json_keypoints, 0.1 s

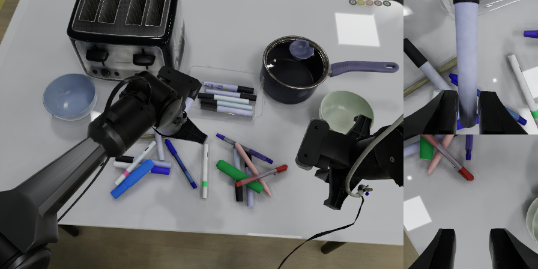R 294 -236 183, 24 5 -97, 90 -38 20, 26. L 389 53 119, 27 -5 -96, -45 -89 -8, 15. Camera 111 -14 692, 42 1 -91, 3 -100 0
{"right": {"points": [265.0, -241.9, 299.2, 273.0, -227.5, 178.1, 314.4, -245.2, 187.5]}, "left": {"points": [356.8, 58.8, 234.9, 380.8, 37.3, 118.0, 396.5, 68.4, 120.7]}}

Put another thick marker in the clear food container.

{"right": {"points": [265.1, -241.8, 299.2, 272.8, -227.2, 178.0, 315.1, -245.2, 187.7]}, "left": {"points": [377.4, 54.0, 236.3, 410.6, 38.1, 121.6, 422.8, 53.6, 124.7]}}
